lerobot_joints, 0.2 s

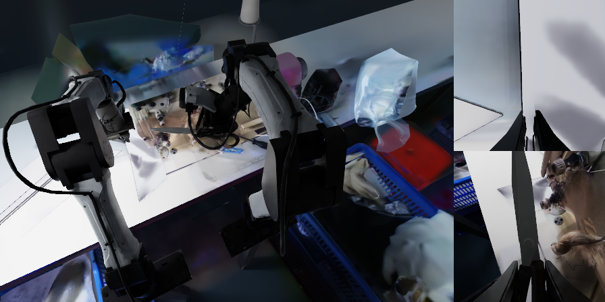R joints -12 74 67 -77 -39 -79, 238 -105 206, 21 60 -77, 94 -35 -1, 23. L joints -8 129 103 -62 0 -3, 436 97 33, 3 -1 -100, -9 -100 1, 8. Camera -126 2 703, 47 -24 -85, -44 -90 0
{"right_j1.pos": -12.3, "right_j2.pos": 74.2, "right_j3.pos": 67.4, "right_j4.pos": -77.2, "right_j5.pos": -38.9, "right_j6.pos": -79.5, "right_grip.pos": 24, "left_j1.pos": -8.0, "left_j2.pos": 129.2, "left_j3.pos": 102.8, "left_j4.pos": -61.8, "left_j5.pos": 0.5, "left_j6.pos": -3.2, "left_grip.pos": 9}

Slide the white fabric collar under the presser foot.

{"right_j1.pos": -12.7, "right_j2.pos": 72.5, "right_j3.pos": 61.8, "right_j4.pos": -75.2, "right_j5.pos": -42.4, "right_j6.pos": -88.8, "right_grip.pos": 0, "left_j1.pos": -10.3, "left_j2.pos": 137.8, "left_j3.pos": 115.1, "left_j4.pos": -68.3, "left_j5.pos": 0.3, "left_j6.pos": -8.1, "left_grip.pos": 0}
